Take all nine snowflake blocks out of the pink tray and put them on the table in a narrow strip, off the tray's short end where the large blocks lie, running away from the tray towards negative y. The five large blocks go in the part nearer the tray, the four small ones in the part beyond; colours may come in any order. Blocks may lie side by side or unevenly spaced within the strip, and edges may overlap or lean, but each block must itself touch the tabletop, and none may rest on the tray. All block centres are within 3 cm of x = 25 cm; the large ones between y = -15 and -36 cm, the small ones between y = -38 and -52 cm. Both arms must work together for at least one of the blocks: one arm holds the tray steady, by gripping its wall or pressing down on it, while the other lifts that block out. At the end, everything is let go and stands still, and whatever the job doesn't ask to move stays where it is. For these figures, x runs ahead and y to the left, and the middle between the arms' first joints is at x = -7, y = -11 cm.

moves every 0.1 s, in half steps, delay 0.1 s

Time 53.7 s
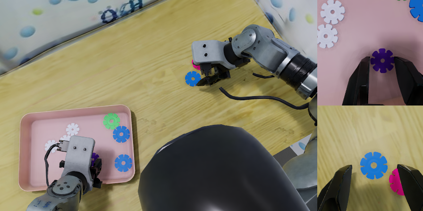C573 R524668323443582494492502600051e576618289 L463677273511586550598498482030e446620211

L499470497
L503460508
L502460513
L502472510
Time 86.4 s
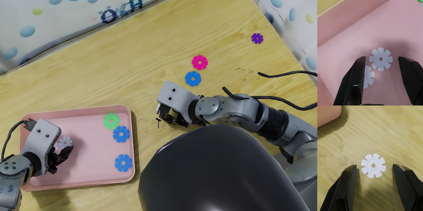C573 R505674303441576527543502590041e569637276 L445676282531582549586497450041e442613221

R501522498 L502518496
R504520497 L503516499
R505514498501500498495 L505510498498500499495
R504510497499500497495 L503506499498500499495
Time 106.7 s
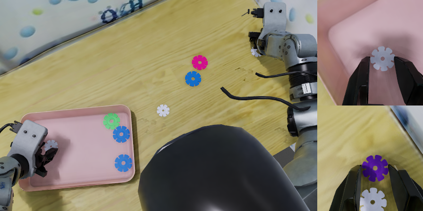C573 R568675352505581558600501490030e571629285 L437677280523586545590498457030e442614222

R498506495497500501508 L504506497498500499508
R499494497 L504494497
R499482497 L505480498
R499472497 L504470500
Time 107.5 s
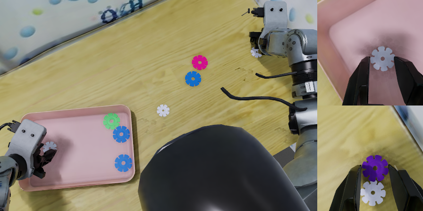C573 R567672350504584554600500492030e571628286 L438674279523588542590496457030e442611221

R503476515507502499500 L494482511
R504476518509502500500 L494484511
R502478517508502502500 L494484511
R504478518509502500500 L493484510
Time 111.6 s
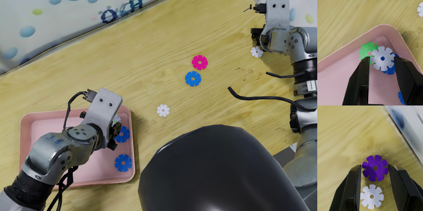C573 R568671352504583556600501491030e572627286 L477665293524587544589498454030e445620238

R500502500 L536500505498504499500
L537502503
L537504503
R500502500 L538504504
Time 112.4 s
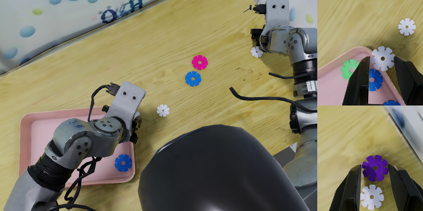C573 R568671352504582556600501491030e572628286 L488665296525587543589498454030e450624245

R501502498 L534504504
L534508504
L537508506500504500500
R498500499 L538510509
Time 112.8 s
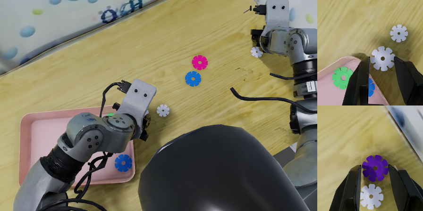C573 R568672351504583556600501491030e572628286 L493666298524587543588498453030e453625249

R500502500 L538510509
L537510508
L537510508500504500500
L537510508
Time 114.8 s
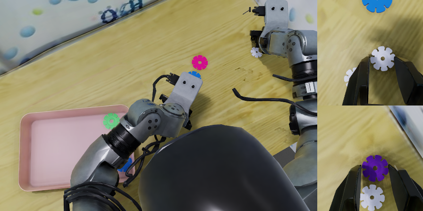C573 R568673351504582556600501491030e572628285 L516676305525588541588498452030e472632260

R501512498 L515508497
R500506500500502500514 L514506494501506498514
R502502501500502500512 L516502495501506498512
R502500501500500500506 L514500494501504498506
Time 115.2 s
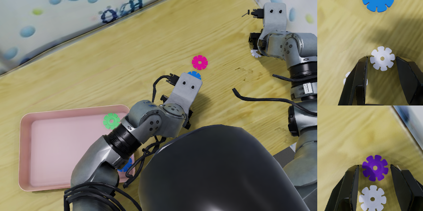C573 R568675351504583556600501491041e571629285 L517678305525587542587498451041e472633260

L512500495
L514498496
L511498497
R498488499 L506490497
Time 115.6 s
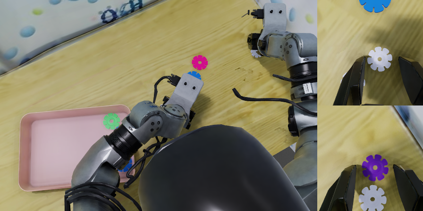C573 R568675351504583556600501491041e572629285 L517678305526587542587498451041e472633260

R495476497 L502480496
R485474490502494501500 L495476497
R480480483502490501500 L488474498501498498500
R475488478502488501500 L480478499503494499510
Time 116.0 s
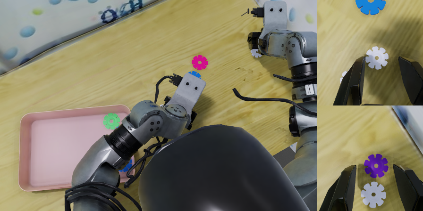C573 R567672349504582557600500494041e572629284 L517675304526587542587498450041e472633260

R469494477501488503500 L477482497503494499510
R469498477501488503500 L479488493501494498506
R471498478501488503500 L478488495502494496500e488510485
R471498478503486504500 L478490495502494496500
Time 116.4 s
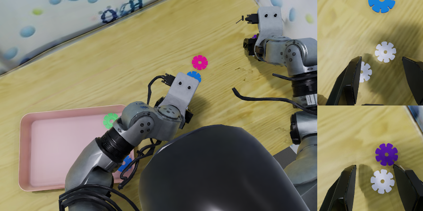C573 R563672346500582557600500500041e573631281 L514673304525586544588498453051e469633258

R469498477503486504500 L472488497503492499500
R469498477501488503500 L471488499504492500500
R467498476501488503500 L476488494503494499500
R471500473499486502500 L476488494504494497500
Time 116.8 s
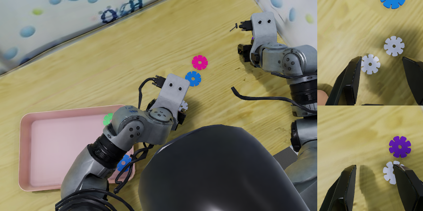C573 R558671342495581558600500508041e574634278 L509671303523585547591499458051e467634255

R471500473501486503500 L476488494501494498500
R469500473501486503500 L476488494501494498500
R468500474501486503500 L476488494501494498500
R469500473500486500500 L476490494504494497500
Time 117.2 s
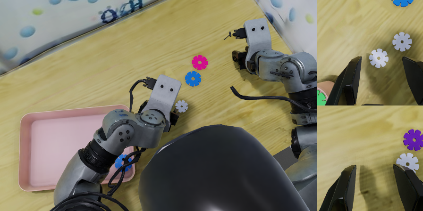C573 R554671338490580559599501516041e574635275 L504669302522584549592499461051e464634252

R469502473499488502500 L476490494504494497500e491508482
R469502473499488502500 L475490496504492497500e493508483
R471502473499486502500e513498489 L472488497503492499500
R472502472499486502500e515498488 L472488497503492499500
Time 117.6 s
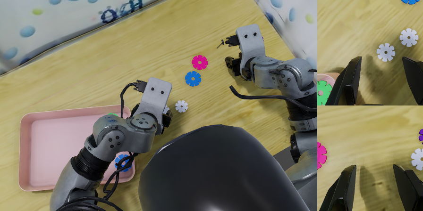C573 R550671334487580558598500522041e575636273 L501668301521583551594498465051e462635250

R467502472501486503500 L473490495503494499500
R465500472500486504500 L476490494503494499500
R469500473501486503500 L475488496503494499500
R472502472501488503500 L476490494501494498500
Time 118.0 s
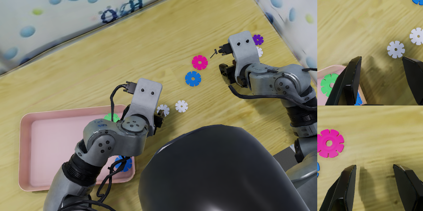C573 R545671330482580558595500530041e576636272 L496666301519582554595499469051e459635247

R472502472499488502500 L474494493501492498500
R469502473499488502500 L474496493503492499500
R470502471499488502500 L473496495503492499500
R471504469498486504500e509498491 L471494496504492497500
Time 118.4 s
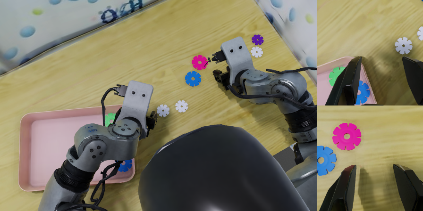C573 R540670326477579557593500537041e576637270 L491665300517582555596499473051e457635244

R473502470499486502500e511496492 L471496496504492497500
R470502471498486504500 L471496496503492499500
R468502470498488504500 L471496499504492500500
R472502472499488502500 L470498498504492500500
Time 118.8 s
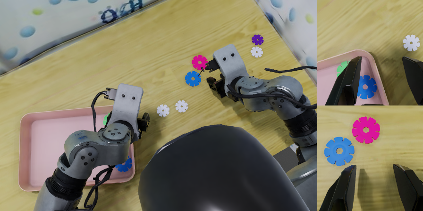C573 R537670322473579555590500544041e577637269 L487665299516581557597497476051e455634241

R473502470499488502500 L470498498504490500500
R473504470499488502500 L470498498504490500500e497504480
R471504469499488502500 L470498498503492499500
R473504470499488502500 L468498497504492502500
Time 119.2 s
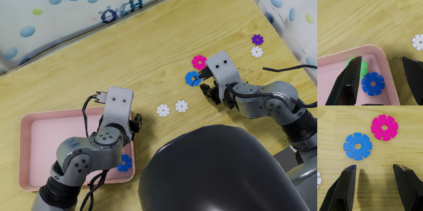C573 R532670318468578554586501550041e577637268 L483665298514579559598497481051e454634237

R475504471499488502500 L469498495504492502500
R475504471499488502500 L469500495504492502500
R475502471499488502500 L472504497504492500500
R475502474499488502500 L476510499503494499500
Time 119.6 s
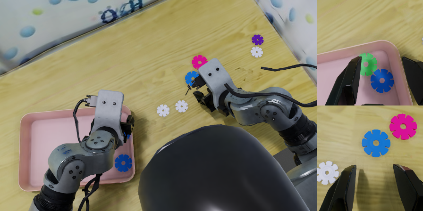C573 R527670314463577551582501557041e576638268 L478665297511578561599497485051e453634233

R477502474499488502500 L479512498502494501500
R483504477499492502500 L480510499
R482502479499492502500 L483514498
R483502480499494502500 L487514500
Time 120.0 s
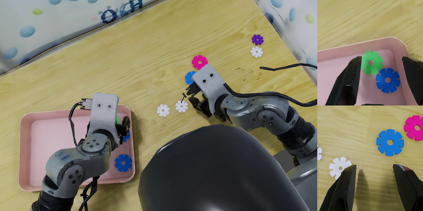C573 R524670311460577550579500562041e576638267 L476667297511578562599497487051e453635231

R482502482499492502500 L487516500500496500500
R484502483499494502500e501498503 L488518498
R486504484497494501500 L488516496
R486502484499494502500 L488514496
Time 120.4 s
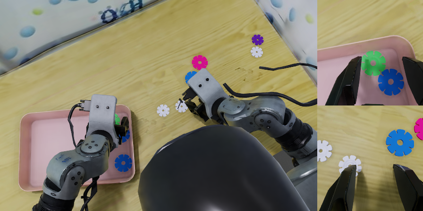C573 R522670309459577549576500565041e576638267 L475669297511577563599497488051e453635230

R484502483496494503500 L490514497499496502500
R488502485 L490514497
R489502487499496502500 L490512497
R490502485 L492510498
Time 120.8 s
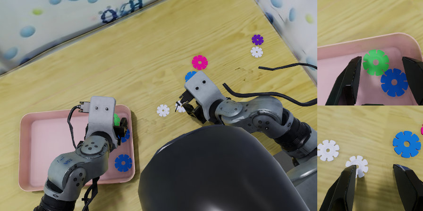C573 R520671307457577548574500567041e576638268 L474671297509577563599497489051e453635229

R491502486 L492510498
R492500489499498502500 L493512496
R490502488497496501500 L493512496
R492502489 L493510496
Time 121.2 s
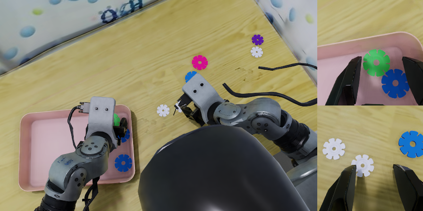C573 R519671306456577547573500568041e575638268 L474672297510577563599497489051e453635229

R492504489 L493508496
R495506488 L491510495
R493508487497498501500 L491510495
R492508489499496502500 L490512497499496502500
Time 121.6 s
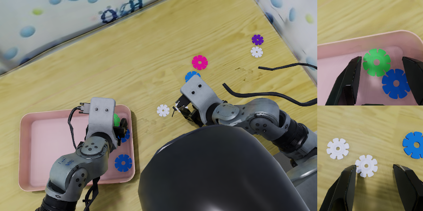C573 R518671305456577546572500569041e575639268 L474673297510577563599497489051e453636228

R492508489 L490512497
R494508490 L491510495
R496506491 L495508497
R497504492 L495506497
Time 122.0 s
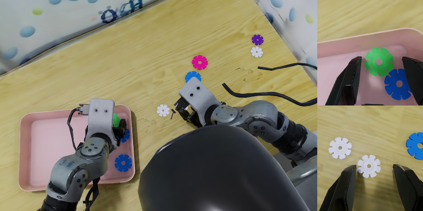C573 R517671305455576546571500570041e575639268 L473674297509577563599497490051e453636228

R499504493 L495504497
R499504493 L496504495
R499504493 L496504495
R498502495 L496502498
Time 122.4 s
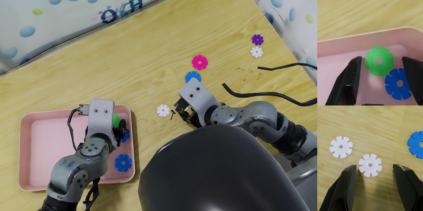C573 R517672304455576546571500570041e575639267 L473674296509577563599497490051e453636227

hold
hold
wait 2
R496508498 L497506496
R495516497 L497510494
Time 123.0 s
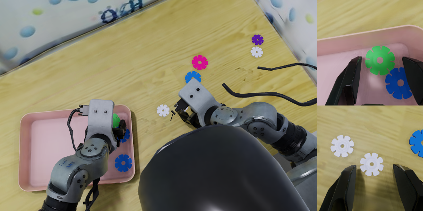C573 R517672304454577545571501570041e575639267 L473675296508577563599497490051e453636227

R496518500 L497510492
R499520502 L500514496
R501520503 L501516498
R502516501 L500516500
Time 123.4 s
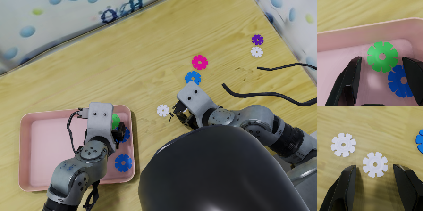C573 R516675304454576545571502570041e575639266 L472677295508577563600498491051e453636226

R504510502500500500495 L503510499500500500495
R505510498499500497495 L504508497498500499495
R505508498497500496495 L505506496498502499495
R505508496497500496495 L505506494498502499495
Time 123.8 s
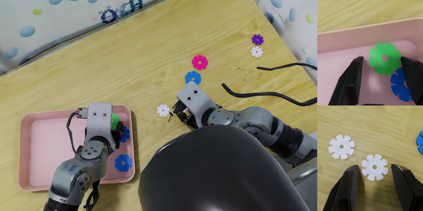C573 R516675305453575547572501570036e575639266 L472677296507576564600498491046e453636226

R505508496496498498495 L505506494498502499495
R505508496496498498495 L505506494498500499495
R503508495496498498495 L505506494496502498495
R503508495496500498495 L505506494496502500495
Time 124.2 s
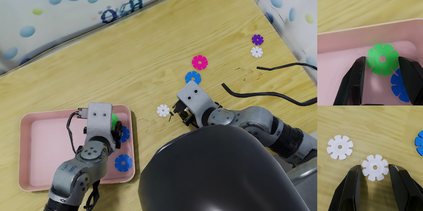C573 R516675305453575547572501570030e575639266 L472677296507576564600498491040e453636226

R504508493496500498495 L505506496496502500495
R504508493496500498495 L502506496497500501495
R504508493497500496508 L502504496498500499508
R503496495 L501492498
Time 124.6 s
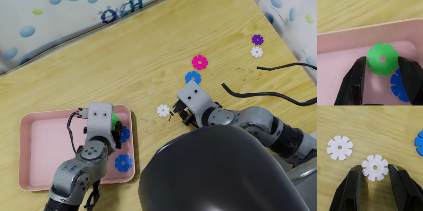C573 R516675305453575547572501570030e575639266 L472677296507576564600498491040e454636226

R502484496 L503480499
R499472497 L502470501
R497462505 L500460509
R494458511 L495454518506498501500
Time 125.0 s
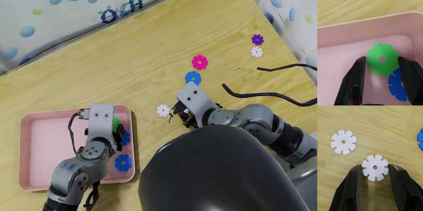C573 R516674303455578544571501570030e574639267 L473676294509579561599497490040e453636226

R495472509 L493464517508498502500
R496482507 L493476512506498501500
R496488507 L493482512507498499500
R496488507 L493484512506498501500
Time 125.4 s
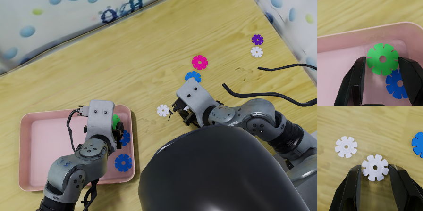C573 R516671303455578544571501570030e573640268 L473673294509579560599497489040e453635228

R495488509 L493482514508498502500
R495488509 L493484514508498502500
R496492507 L496486512507498499500
R498496504 L495490509
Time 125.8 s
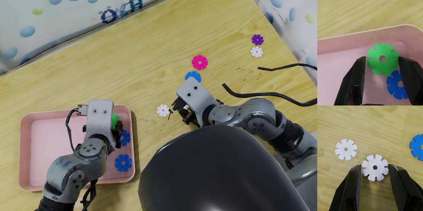C573 R516670304455577545571501570030e573640268 L473672295508578562599498490040e453635228

R499496502 L497494505
L499496502
hold
hold
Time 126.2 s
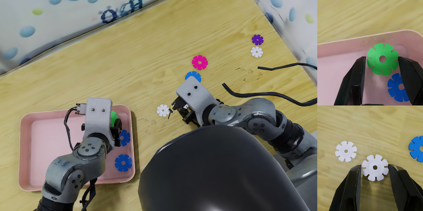C573 R516669304454576546571501570030e573640268 L472671296508577563599498490040e452635228

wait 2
R509502509500504500500 L504490502
R518502518500508500500 L506480505500502500500
R525502525498510499500 L511472506498504499500
R526504523498512499500 L514474503498506499500
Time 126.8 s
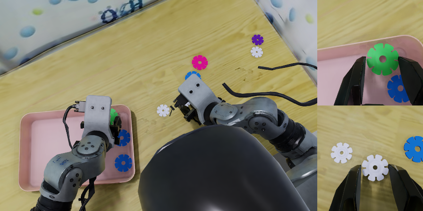C573 R517669306455576547573501568030e573639268 L472668297507577564599499490040e452634229

R526504523498512499500 L520482506498508499500
R526504523500512500500 L527490509498512499500
R527504526500512500500 L531496514496512498500
R527504526500512500500 L529502513496512498500
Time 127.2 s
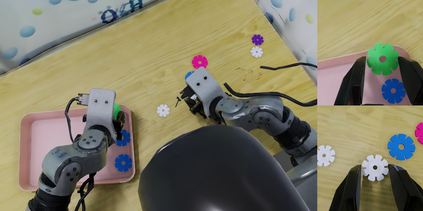C573 R521670310458576549577501563030e575638268 L475664300510576564599499485040e452633233

R529504527500512500500 L529504513496512498500
R531504527499514497500 L528506515496514500500
R531504527499514497500 L530508516496514500500
R531502527501514498500 L528510515497512501500
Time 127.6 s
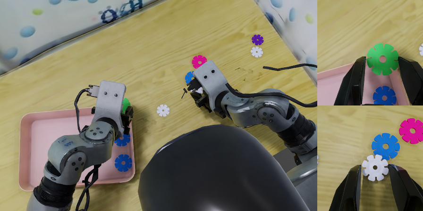C573 R525670314462576552582502558030e577637268 L481663303516576563597498477040e453633238

R530502525500512500500 L527510514497512501500
R529502527500512500500 L527506517497514501500
R529504527500512500500 L526506518497514501500
R531504527499514497500 L527510517497512501500
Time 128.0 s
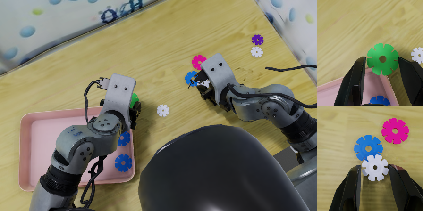C573 R530670319465577554586502552030e577637269 L486664306522576561595498469040e455633243

R532502530501514498500 L526514516497512501500
R533502528501514498500 L527512517497512501500
R531502527501512498500 L526512518499512502500
R533502528501514498500 L528512519500512500500
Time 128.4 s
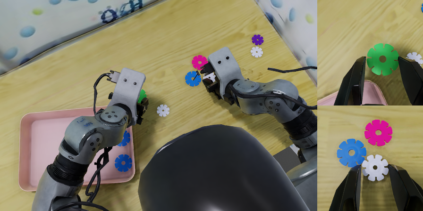C573 R534671322469577556589502546030e578636269 L490665309526577558593498463040e456632247

R533502528501514498500 L527512521500512500500
R532500530501514498500 L527510521500512500500
R532498530501512498500 L526510520499512502500
R532500530501512498500 L526512518499512502500
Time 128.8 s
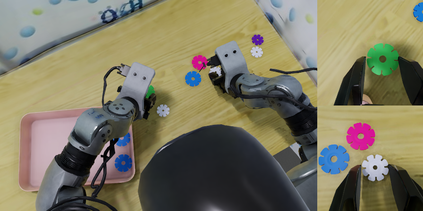C573 R538671327474577558592502539030e578635270 L495667312530577556589497455040e459631251

R532500530501514498500 L528512519500512500500
R533500531501514498500 L528512519500512500500
R533498531501514498500 L527510521500512500500
R534498529501514498500 L527510521500512500500
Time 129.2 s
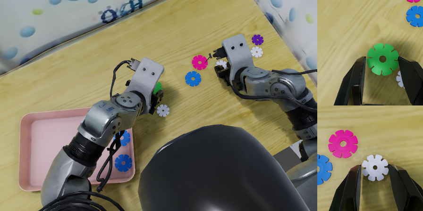C573 R543672331478577559595502532030e578635272 L500669315535577553586497448040e461630255

R533498528504514497500 L526510520499512502500
R531500527504512497500 L524508519501512503500
R530498529503512499500 L524508519501512503500
R532498530501512498500 L526508520502512501500
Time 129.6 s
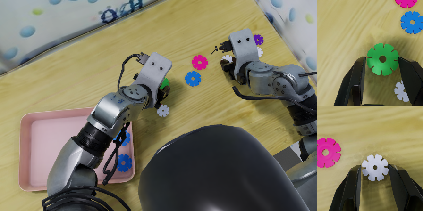C573 R546672334481577561596502527030e578634273 L504670318538577551582497443040e464628258

R534498529501514498500 L525510522500512500500
R536498530502514496500 L527508521500512500500
R534498529501514498500 L527508521502512501500
R534496529501514498500 L526510520501512503500
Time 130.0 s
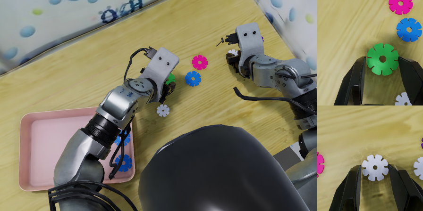C573 R550672339486577562598502520030e577633275 L508672321542577548578497438040e467627262

R534498529501514498500 L526510523501512503500
R533498528502512496500 L523508521501510503500
R533502527502512496500 L519512519502510501500
R532506526502512496500 L520514517502512501500
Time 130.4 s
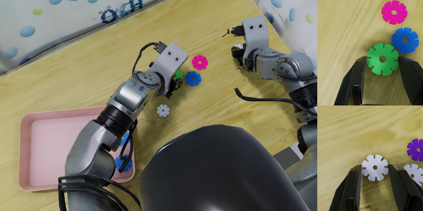C573 R554673343490578562599502513030e577632277 L513673324545577545574497433040e472625265

R527508521501510498500 L516512517501510503500
R519510515501506498500 L508514511
R512512507 L502514505
R508508506 L503512504
